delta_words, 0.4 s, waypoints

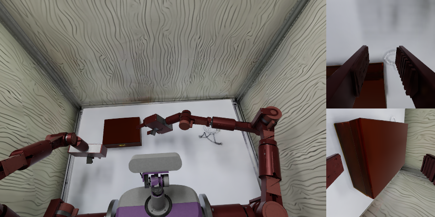R -126 1004 408, -82 58 -6, -58 -82 2, 92. L -379 992 246, 1 100 0, -100 1 2, 29. Camera 1142, -1 87 49, 100 1 0

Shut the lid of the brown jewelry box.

R right 1 up 3 tipaway 0 open 1 L right 0 open 1
